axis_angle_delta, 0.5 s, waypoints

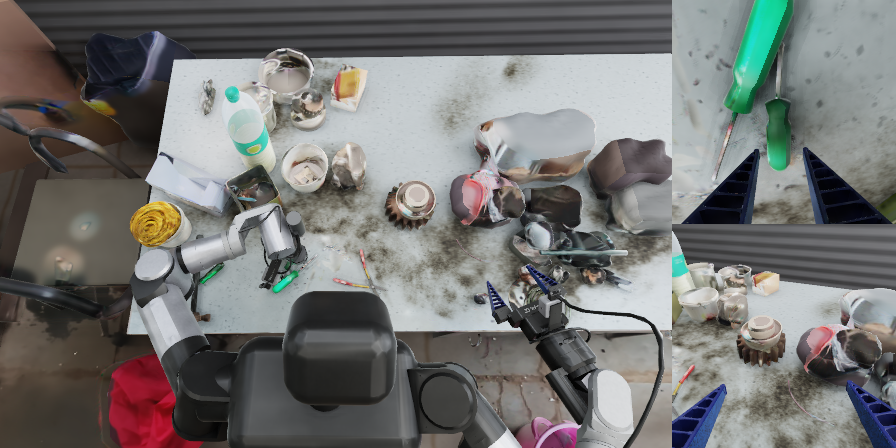R 242 -427 258, 90 34 -27, 36 -93 2, 103. L 351 123 37, 0 0 -100, 41 91 0, 39. Camera 52 -25 1171, 33 1 -94, 0 -100 -1

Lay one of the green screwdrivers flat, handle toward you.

left position: -0.1 -0.1 -2.1; rotation: -0.87 0.29 -0.39 0.3; gripper: 0.0
